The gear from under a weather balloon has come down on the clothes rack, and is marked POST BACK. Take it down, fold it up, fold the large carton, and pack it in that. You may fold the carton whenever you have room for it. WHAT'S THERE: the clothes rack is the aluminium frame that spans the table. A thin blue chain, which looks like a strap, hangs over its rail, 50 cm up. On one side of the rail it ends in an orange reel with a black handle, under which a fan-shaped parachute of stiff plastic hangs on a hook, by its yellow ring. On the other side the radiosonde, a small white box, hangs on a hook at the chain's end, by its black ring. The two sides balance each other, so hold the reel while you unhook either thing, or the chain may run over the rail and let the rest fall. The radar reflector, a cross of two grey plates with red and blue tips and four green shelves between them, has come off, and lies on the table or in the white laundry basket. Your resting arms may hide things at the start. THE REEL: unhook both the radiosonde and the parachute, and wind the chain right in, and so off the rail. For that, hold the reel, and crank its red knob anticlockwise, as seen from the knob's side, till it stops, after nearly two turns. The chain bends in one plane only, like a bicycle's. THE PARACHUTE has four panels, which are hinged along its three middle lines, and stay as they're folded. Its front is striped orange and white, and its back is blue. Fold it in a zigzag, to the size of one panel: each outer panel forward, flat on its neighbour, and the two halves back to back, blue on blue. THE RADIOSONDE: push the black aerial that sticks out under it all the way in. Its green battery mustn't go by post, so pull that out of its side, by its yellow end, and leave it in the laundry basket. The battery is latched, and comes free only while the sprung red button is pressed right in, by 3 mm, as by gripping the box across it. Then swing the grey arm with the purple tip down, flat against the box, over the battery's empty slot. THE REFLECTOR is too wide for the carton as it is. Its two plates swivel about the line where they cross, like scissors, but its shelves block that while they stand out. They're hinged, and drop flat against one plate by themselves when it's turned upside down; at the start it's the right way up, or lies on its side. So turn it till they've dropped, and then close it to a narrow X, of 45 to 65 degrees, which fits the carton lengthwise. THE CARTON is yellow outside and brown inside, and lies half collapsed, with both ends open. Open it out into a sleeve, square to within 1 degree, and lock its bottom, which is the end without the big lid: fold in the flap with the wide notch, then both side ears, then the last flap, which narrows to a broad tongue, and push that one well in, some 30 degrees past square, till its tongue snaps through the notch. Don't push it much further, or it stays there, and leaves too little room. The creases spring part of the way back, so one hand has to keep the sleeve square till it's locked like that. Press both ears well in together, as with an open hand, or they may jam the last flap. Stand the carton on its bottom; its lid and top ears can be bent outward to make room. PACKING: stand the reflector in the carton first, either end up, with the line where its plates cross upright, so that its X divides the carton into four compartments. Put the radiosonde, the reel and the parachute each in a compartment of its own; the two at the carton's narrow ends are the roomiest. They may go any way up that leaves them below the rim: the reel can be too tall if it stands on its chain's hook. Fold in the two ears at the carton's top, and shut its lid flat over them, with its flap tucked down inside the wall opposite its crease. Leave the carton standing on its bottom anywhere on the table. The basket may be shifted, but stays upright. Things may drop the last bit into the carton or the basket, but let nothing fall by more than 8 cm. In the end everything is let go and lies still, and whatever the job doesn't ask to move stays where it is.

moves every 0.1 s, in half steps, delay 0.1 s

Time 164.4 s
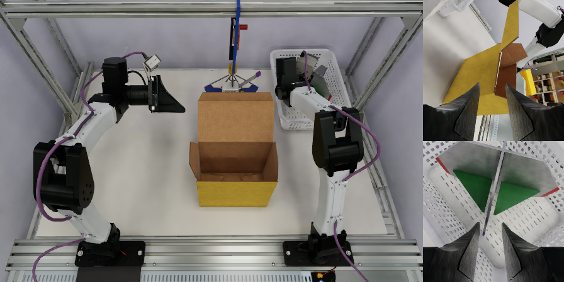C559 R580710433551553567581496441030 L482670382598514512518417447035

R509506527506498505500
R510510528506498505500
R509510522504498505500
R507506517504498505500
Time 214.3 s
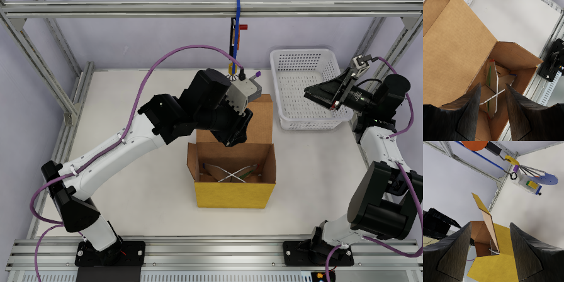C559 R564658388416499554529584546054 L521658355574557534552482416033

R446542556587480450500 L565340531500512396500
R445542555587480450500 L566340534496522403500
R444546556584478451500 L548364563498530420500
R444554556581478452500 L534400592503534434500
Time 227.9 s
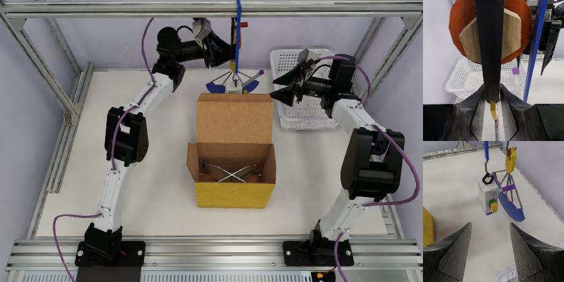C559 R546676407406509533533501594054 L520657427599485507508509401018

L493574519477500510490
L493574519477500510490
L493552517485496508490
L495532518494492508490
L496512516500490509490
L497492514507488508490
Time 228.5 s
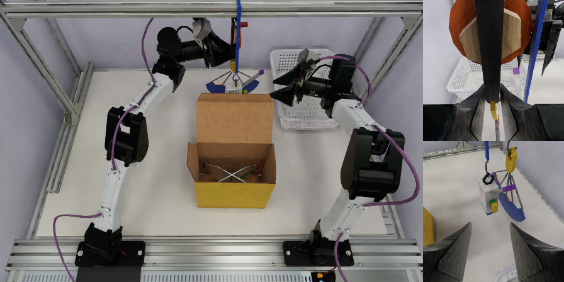C559 R546676407406509533533501594054 L520657427599485508509511401018

L497494510503490508490
L498494504499494506490
L498496499497496505490
L499496497495498504490
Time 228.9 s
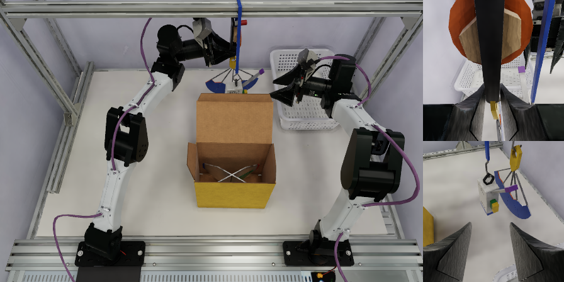C559 R546676407406509533533501594054 L520657429598486511513515402018

L500496496495498504490
L500496496494498503490
L500496496494498503490
L497496496494498503490
R491512504499494502500 L498496495494498503490
R483522511501490503500 L500496496494498503490
R476532517500484504500 L500496496494498503490
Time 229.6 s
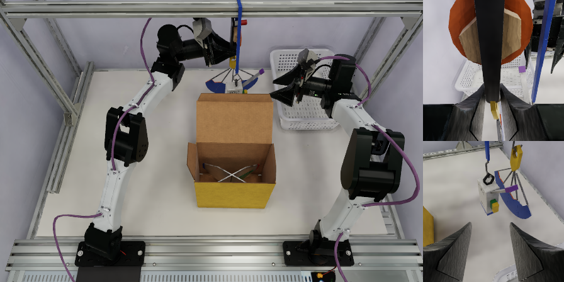C559 R545676407406509533533500594054 L520657429598486511513516402018

R470544523500482504500 L500496496494498503490
R472558524495482504500 L498496495494498503490
R473560522495482506500 L498496495494498503490
R473554522497482505500 L498496495494498503490
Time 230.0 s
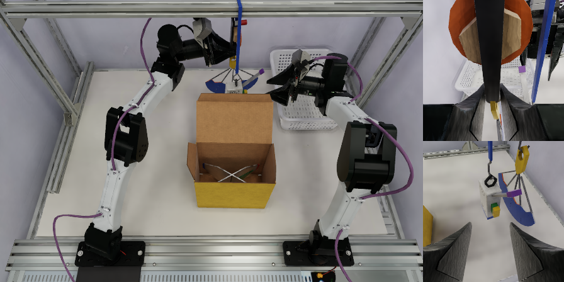C559 R541679409404507525525500597054 L520657429598486511513516402018

R471550521499480506500 L500496496494498503490
R471548521499480506500 L500496496494498503490
R472550519497480505500 L497496496494498503490
R471550517497482505500 L497496496
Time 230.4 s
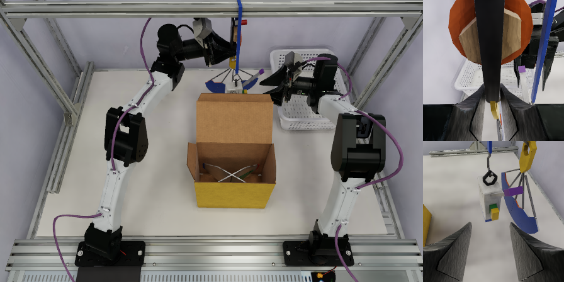C559 R537684412402504517517499599054 L520657429598487511513515402018

R469548516496484507500 L497496496
R468540510495488509500 L500496496
R466530509495490509500 L500496496
R465520507496494512500 L500496496
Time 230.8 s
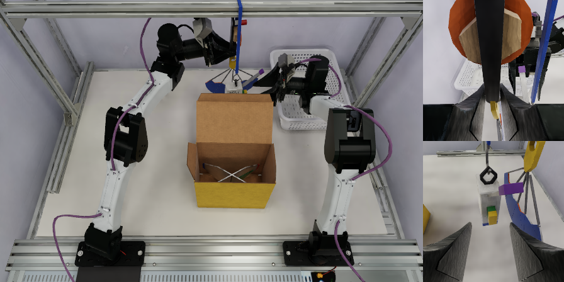C559 R532689414400501509509498600054 L520657429598487511513514402018

R464514504496498512500 L497496496
R466514505494500511500 L497496496
R467512503494502508500 L499496497
R469508508494504508500
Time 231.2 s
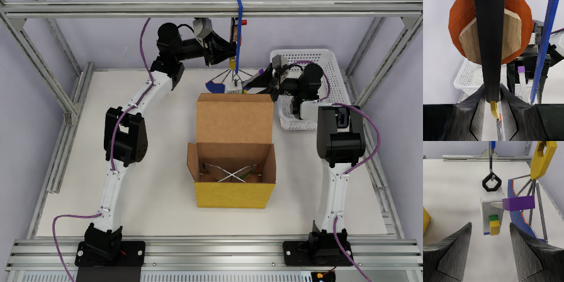C559 R527689414400497504504498600054 L520657429599488512513513402018

R470510514495508506500
R479516518493510505500
R482522522490510506500
R484524523490510506500
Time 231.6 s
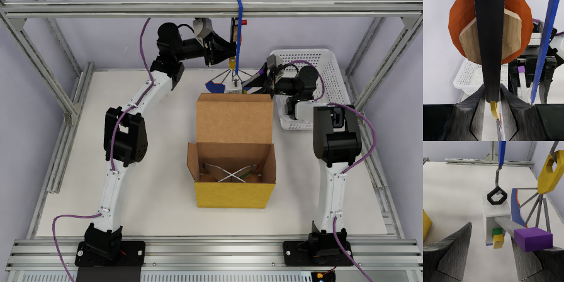C559 R523687413400495502503496600054 L520657429599488512513513402018

R482524522491510504500
R480524521489510503500
R478524520489510503500
R477524522489510503500
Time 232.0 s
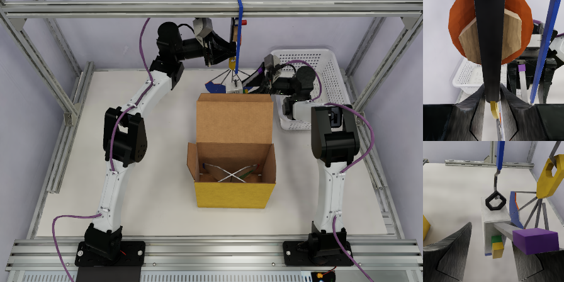C559 R520687413400495502503496600054 L520657429599489512513512402018

R484522523489510503500
R491522522491510504500
R497526523489510503500
R500528522489510503500
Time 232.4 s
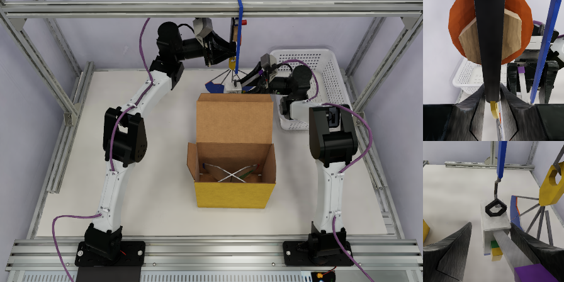C559 R518687413400494502502496600054 L520657429599489512514511402018

R500528522489510503500
R500528522489510503500
R501528521489510503500
R501528521489510503500
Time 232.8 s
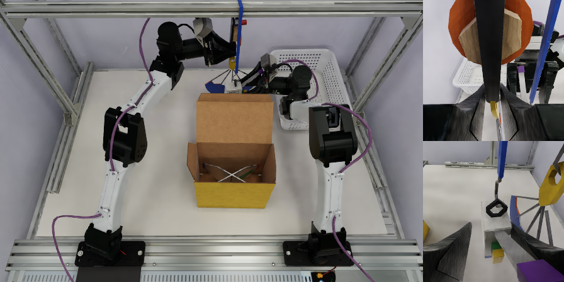C559 R518687413400494502502496600054 L520657429599489513514511402018

R501528521489510503500
R501528521490510502500
R501528521490510502500
R501530521489510503500
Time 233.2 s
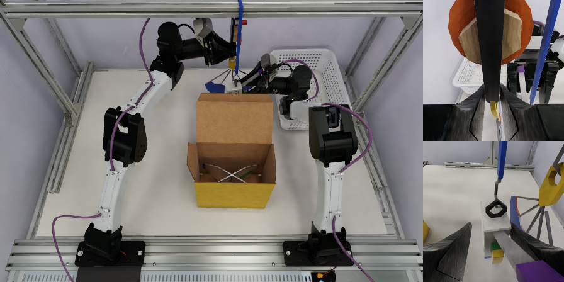C559 R518686413400494502502496600054 L520657429599489513514512402018

R501528521489510503500
R501528521489510503500
R501528521489510503500
R501530521489510503500
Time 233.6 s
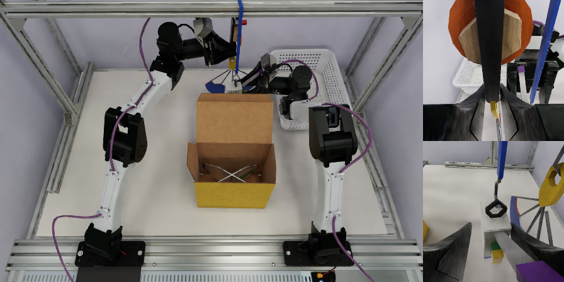C559 R518686413400494502502496600054 L520657429599489513514512402018

R501530521489510503500
R501530521489510503500
R501530521487510503500
R501530521487510503500
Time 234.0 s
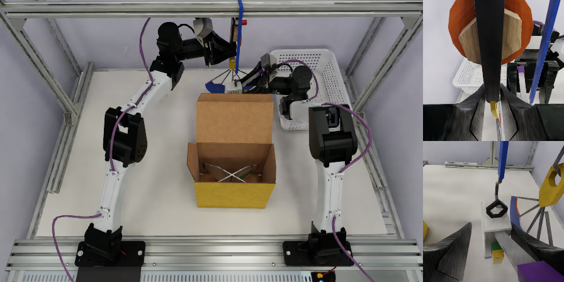C559 R518686413400494502502495600054 L520657429599489513514512402018

R501530521487510503500
R501530521487510503500
R500530522487510503500
R500528518490510502500
R500520513491508500500
R500510509496506500500
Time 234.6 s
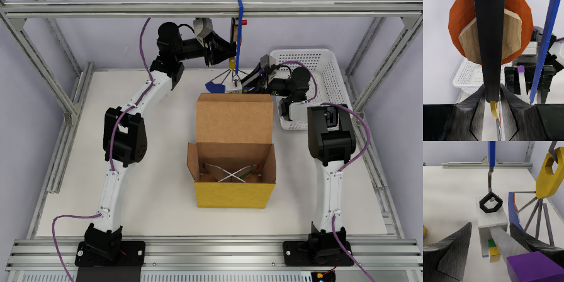C559 R518689415400493505505499600054 L520657429599489513514512402018

R501506507
R500504504
R501502503
hold
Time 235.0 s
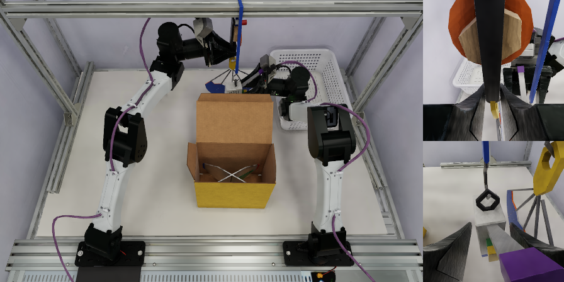C559 R518690415400493506506500600054 L520657429599489513514512402018

hold
R501502503499502502460
R501502503499502502460
R499502502499502502460
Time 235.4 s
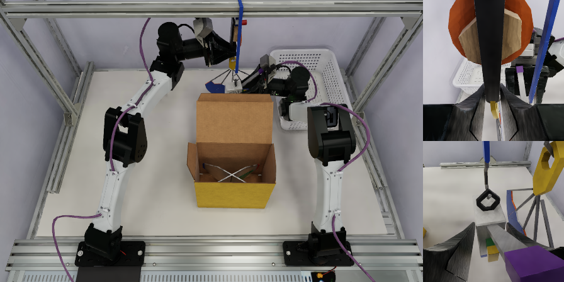C559 R518690415400493507507500600039 L520657429599489512514512402018

R500504500500500500467
R500502500500500500467
R500502500500500500467
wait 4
R500492500
R500480500
R500470500
R500460500
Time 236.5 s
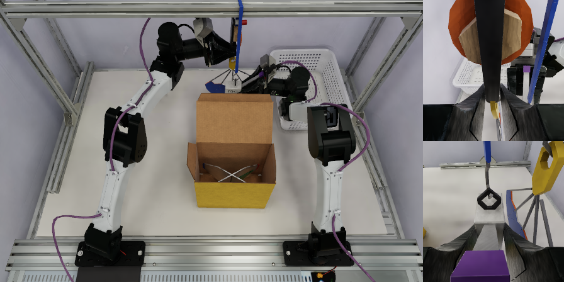C559 R518690416400493507507501600034 L520657429599489512514512402018

R500460500
R501460498
R501460498
R501460498506500501490
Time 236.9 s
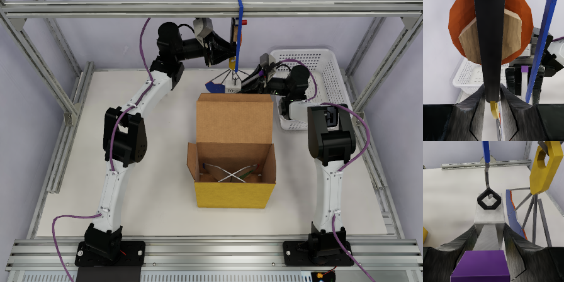C559 R518690416400494507507503600034 L520657429599489512514512402018

R502462496506500501490
R502462496506500501490
R502460496506500501490
R502460496506500501490
R502460496506500501490
R500462496506500501490
R502460496506500501490
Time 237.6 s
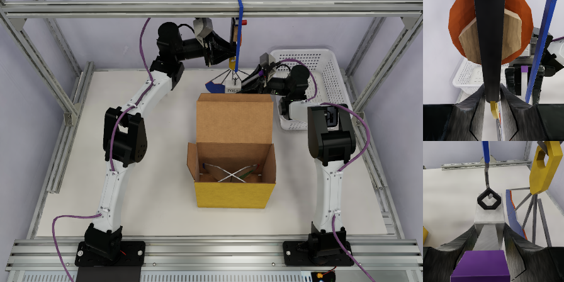C559 R518690416400494507507504600034 L520657429599489512514512402018

R502462496508500502490
R501462498508500502490
R501462498508500502490
R501462498511500501490
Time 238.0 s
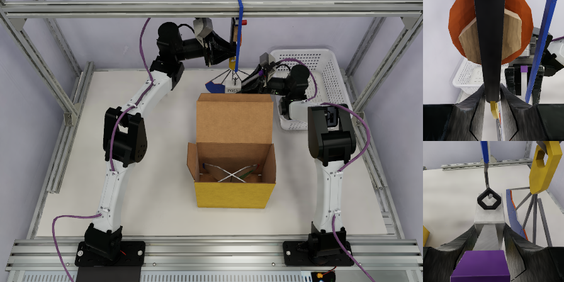C559 R518690416400494507507505600034 L520657429599489512514512402018

R501462498511500501490
R501462498511500501490
R501462498511500501490
R501462498511500501490
R501462498511500501490
R501462498511500501490
R501462498511500501490
R501464498511500501490
R501468498511500501490
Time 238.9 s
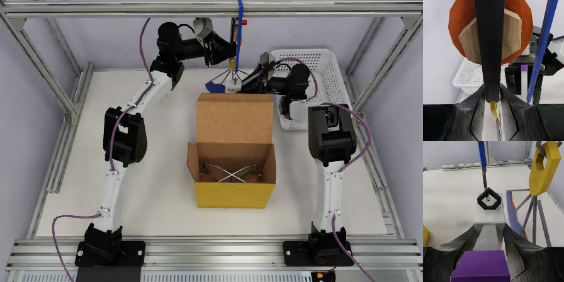C559 R518688416400494507507505600034 L520657429599489512514512402018

R501482498506500501490
hold
R500506500
R509508500
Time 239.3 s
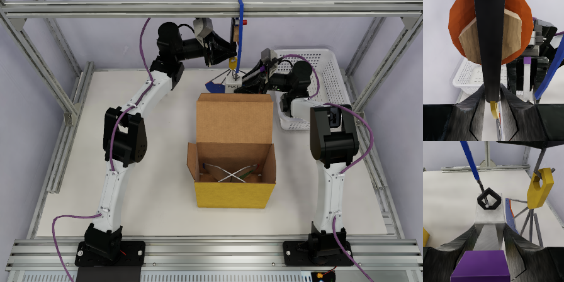C559 R518684416400493507507501600034 L520657429599489512514512402018

R518506500
R526506498
R535506498
R536508496
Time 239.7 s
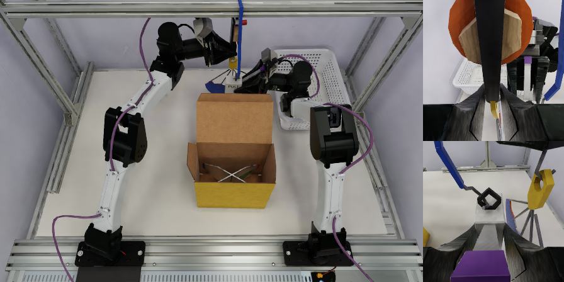C559 R518683415400493506506501600034 L520657429599489512514512402018

R538512497
R531514496
R528516494
R527520496
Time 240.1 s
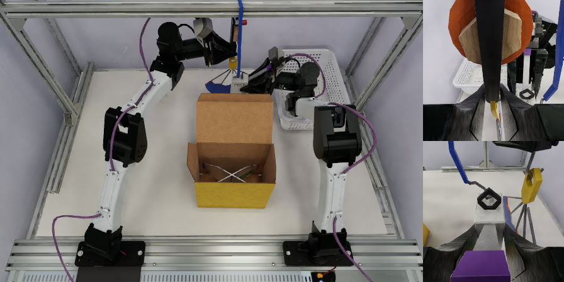C559 R523682416401493507507499600034 L520657429599489512514512402018

R525522495
R522524496494500499490
R517526498494500499490
R512528499492500498490
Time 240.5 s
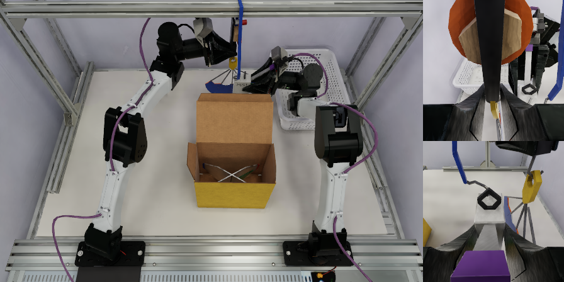C559 R525681415400493506506497600034 L520657429599489512514512402018

R512530499491500500490
R511530501491502500490
R511530501491502500490
R510532503491502500490
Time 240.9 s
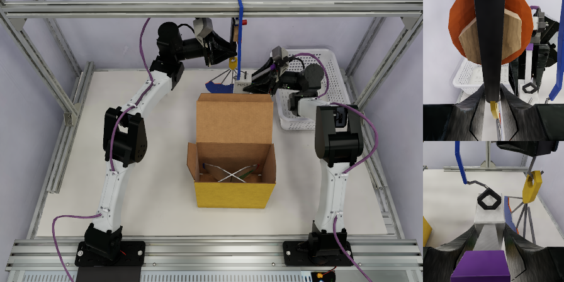C559 R525680415400493506506497600034 L520657429599489512514512402018

R510532503491502500490
R510532503491502500490
R512532504491502500490
R512532504491502500490
R510530503491502500490
R508532502491502500490
R506532501491500500490
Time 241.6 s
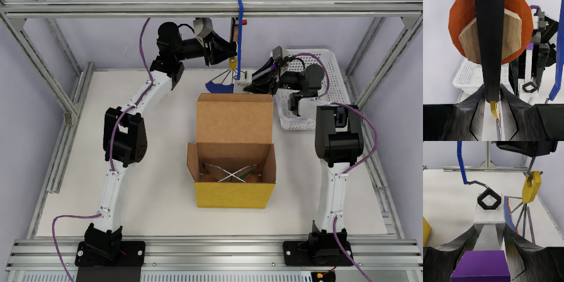C559 R525680415400492506506497600034 L520657429599489512514512402018

R506532501491500500490
R506532501491500500490
R505534503491502500490
R507536504489502499490
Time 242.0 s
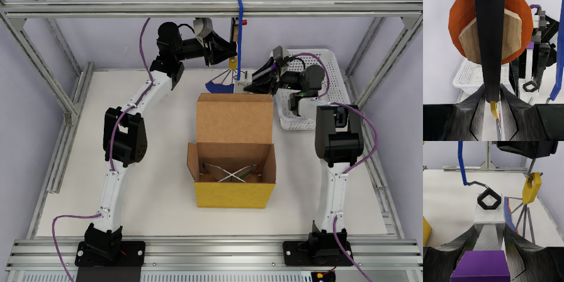C559 R525680414400492506506497600034 L520657429599489512514512402018

R507536504489502499490
R507536504489502499490
R505536503489502499490
R505536503489502499490
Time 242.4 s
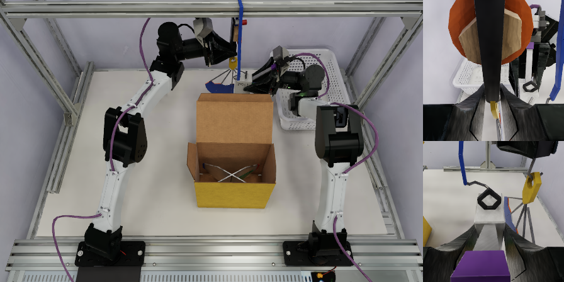C559 R525680414400492506506496600034 L520657429599489512514512402018

R507534504489502499490
R508534502489502499490
R508534502489502499490
R506534501489500499490
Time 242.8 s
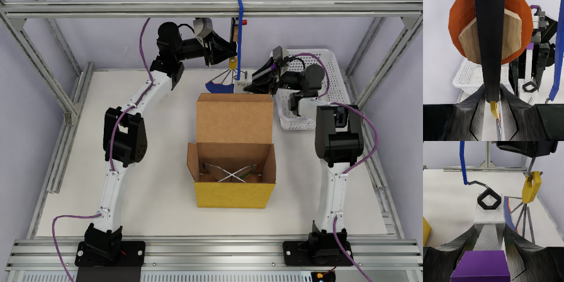C559 R525680415400492506506496600034 L520657429599489512514512402018

R513538500489506499490
R522542500490512497490
R528544499488518496490
R529534501491520495490
R527518505495520497490
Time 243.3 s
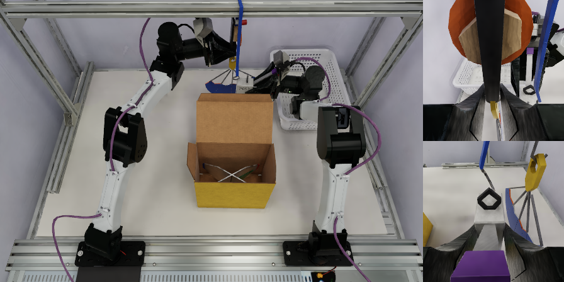C559 R527684414401494509509500600034 L520657429599489512514512402018

R523518507496520498490
R524530506495520497490
R525538504492520498490
R519534503492516498490
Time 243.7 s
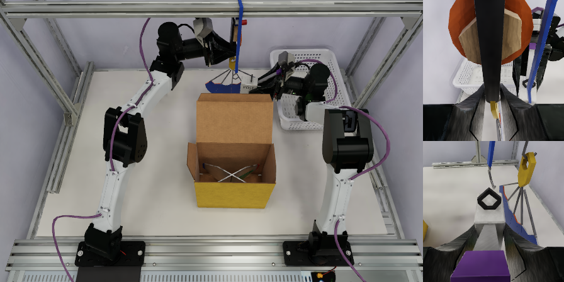C559 R531684414402495517517499599034 L520657429599489512514512402018

R514524503494510499490
R510518503496506498490
R509516500496506498490
R507516499
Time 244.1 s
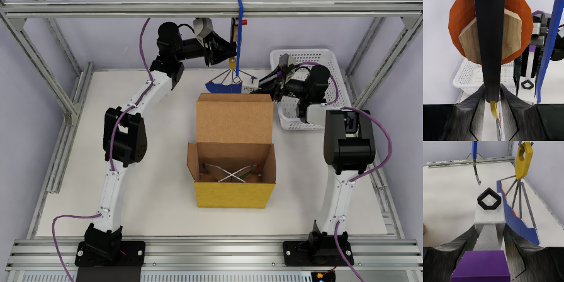C559 R532686414402496521521500598034 L520657429599489512514512402018

R507514499
R506514497
R506516497
R506518497
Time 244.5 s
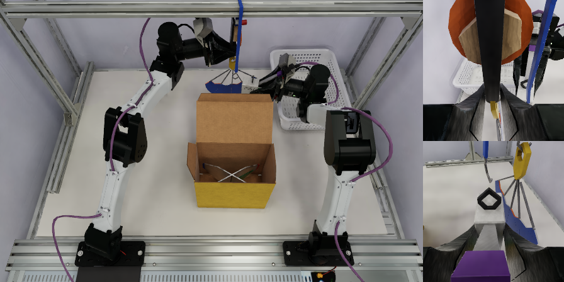C559 R532685415402496522522499598034 L520657429599489512514512402018

R508516497
R509516496
R507516495
R506516497
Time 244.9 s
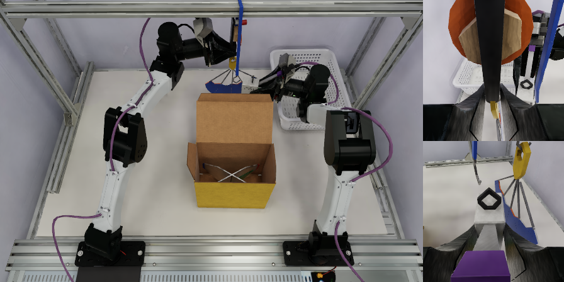C559 R532685415402496522522499598034 L520657429599489512514512402018

R506516497
R507516495
R507516495
R507516495
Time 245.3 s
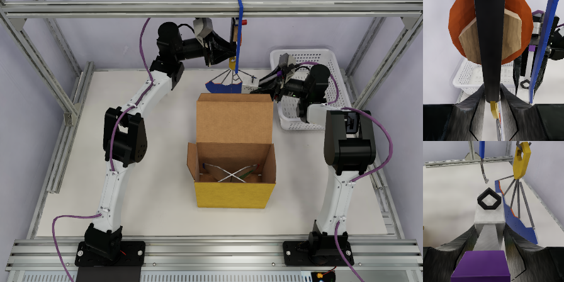C559 R532685415402496522522499598034 L520657429599489512514512402018

R507516495
R506516497
R506514497
R503510499
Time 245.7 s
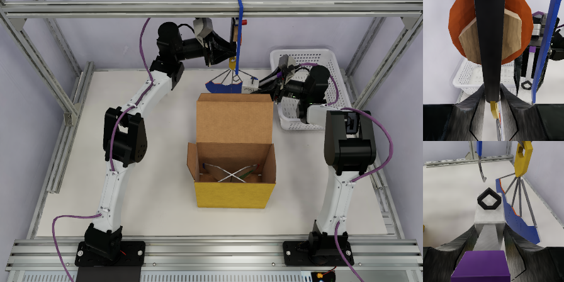C559 R532686414402497522522500598034 L520657429599489512514512402018

R503508499
R503508499
R503506499
R503506499
R503506499
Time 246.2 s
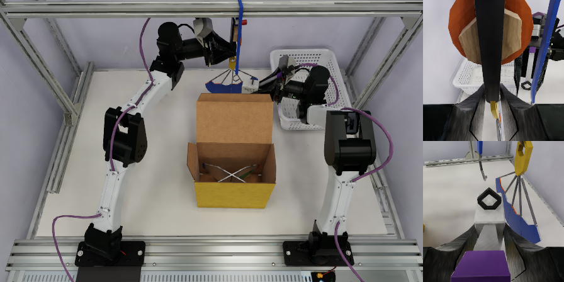C559 R532687414403497522522500597034 L520657429599489512514512402018

R503506499
R491518486498500504490
R480528474500498509490
R465536464502498510490 L500502500
R456534464503498511490 L499502502
R437538470503498508490 L499506502
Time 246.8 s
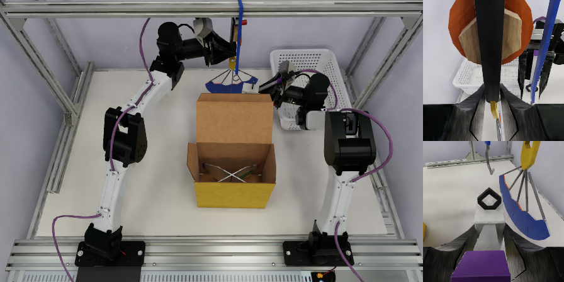C559 R531689411403494523523501597034 L520657429599489512514512402018

R425542475501498507490 L499508502499502502490
R421546484 L499514502
R420550490 L499518502495502502490
R423556496495502502490 L499526502492504503490
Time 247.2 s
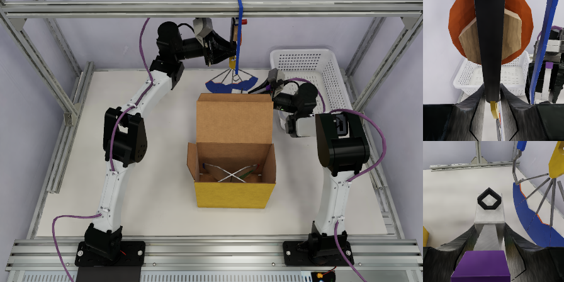C559 R521691406403491521521499598034 L520656429599488512513513402018

R423558501495502502490 L500530504492504503490
R427558505495504502490 L499534506491504504490
R433556508496504500490 L498538508489502503490
R445544510 L498538508489502503490
